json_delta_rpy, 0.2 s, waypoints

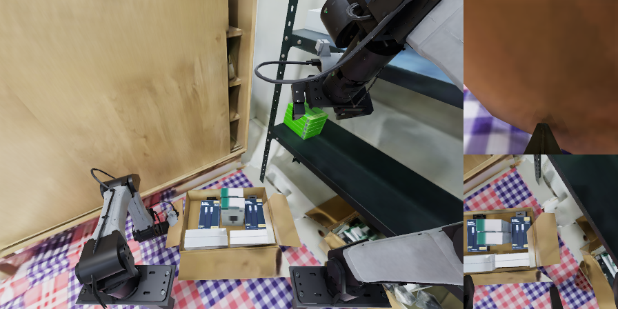R 265 -191 696, 46 1 -89, 1 -100 -1, 98. L 324 227 55, 53 -76 -39, -84 -52 -13, 0. Camera -99 -5 931, 71 1 -70, 1 -100 -1

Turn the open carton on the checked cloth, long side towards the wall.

{"right": {"position": {"x": 0.1, "y": 0.0, "z": 0.1}}, "left": {"position": {"x": -16.5, "y": -39.8, "z": 13.0}, "rotation": {"roll": -6.5, "pitch": -0.2, "yaw": -6.7}}}
